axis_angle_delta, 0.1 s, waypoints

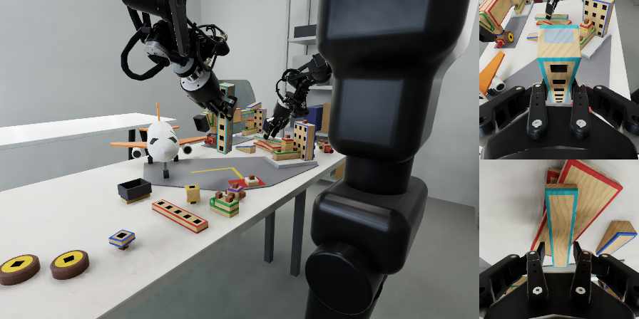R 490 -352 57, 49 -7 -87, 15 99 0, 45. L 359 68 201, 22 -77 -60, -98 -15 -16, 32. Camera -131 587 296, 62 -73 -29, -77 -64 0

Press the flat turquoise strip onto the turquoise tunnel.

right position: 0.3 0.0 -0.3; rotation: -0.67 -0.05 0.74 0.6; gripper: 0.1
left position: -0.1 0.0 0.0; rotation: -0.05 -0.69 0.72 0.5; gripper: 0.0
